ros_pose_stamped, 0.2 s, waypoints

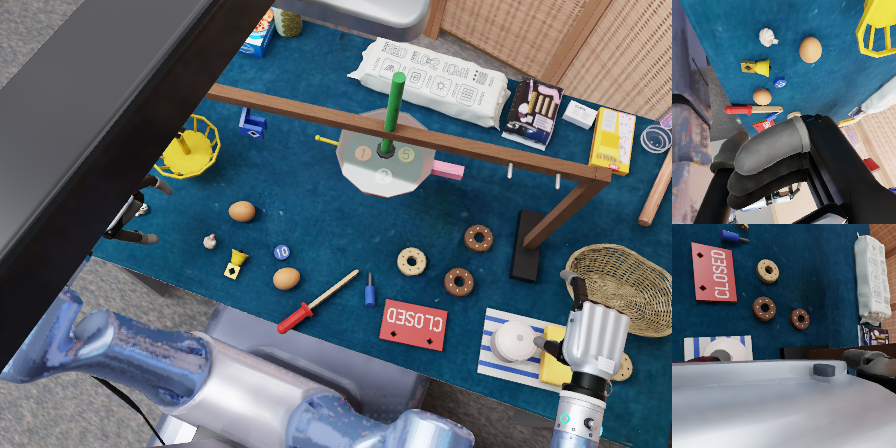R 305 -392 225, 40 50 -77, 88 2 47, 99, tips -22 47 137, -29 165 135, -29 83 76, -47 87 73, -63 88 64. L 227 286 200, 26 -70 -66, 96 9 28, 74, tips 33 64 138, 38 155 134, 36 85 76, 53 87 71, 70 91 66. Camera 21 -129 1083, 32 13 -94, 36 -93 0
right_pose: {position: {x: 0.3054, y: -0.3921, z: 0.2255}, orientation: {x: -0.613, y: -0.712, z: -0.342, w: 0.012}}
right_gripper: {position: 0.0990}
right_thumb: {thumb_x: -0.0221, thumb_y: 0.0473, thumb_z: 0.1369}
right_index: {index_x: -0.0286, index_y: 0.1652, index_z: 0.1347}
right_middle: {middle_x: -0.0293, middle_y: 0.0833, middle_z: 0.0762}
right_ring: {ring_x: -0.0471, ring_y: 0.0866, ring_z: 0.0730}
right_little: {little_x: -0.0635, little_y: 0.0880, little_z: 0.0641}
left_pose: {position: {x: 0.2270, y: 0.2864, z: 0.2000}, orientation: {x: 0.652, y: 0.637, z: -0.167, w: 0.375}}
left_gripper: {position: 0.0736}
left_thumb: {thumb_x: 0.0332, thumb_y: 0.0638, thumb_z: 0.1377}
left_index: {index_x: 0.0379, index_y: 0.1545, index_z: 0.1340}
left_middle: {middle_x: 0.0359, middle_y: 0.0847, middle_z: 0.0765}
left_ring: {ring_x: 0.0529, ring_y: 0.0867, ring_z: 0.0712}
left_little: {little_x: 0.0705, little_y: 0.0911, little_z: 0.0655}

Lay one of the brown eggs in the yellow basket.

left_pose: {position: {x: 0.2112, y: 0.2440, z: 0.1687}, orientation: {x: 0.725, y: 0.579, z: -0.166, w: 0.334}}
left_gripper: {position: 0.0817}
left_thumb: {thumb_x: 0.0332, thumb_y: 0.0640, thumb_z: 0.1377}
left_index: {index_x: 0.0379, index_y: 0.1544, index_z: 0.1340}
